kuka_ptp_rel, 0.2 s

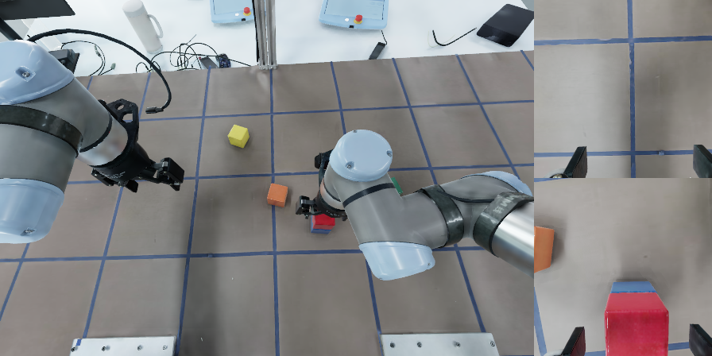R joints 105 -84 126 -132 -90 20, 388 -129 90, 0 0 -100, -8 -100 0, 87. L joints -90 -84 -116 -69 90 1, 426 244 221, 0 0 -100, 1 -100 0, 88. Camera 223 -13 694, 41 4 -91, -2 -100 -5

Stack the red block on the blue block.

R: PTP_REL {A1 0.00, A2 -1.11, A3 -0.81, A4 1.93, A5 0.00, A6 -0.01}
R: GRIP(87.2)
L: GRIP(87.4)
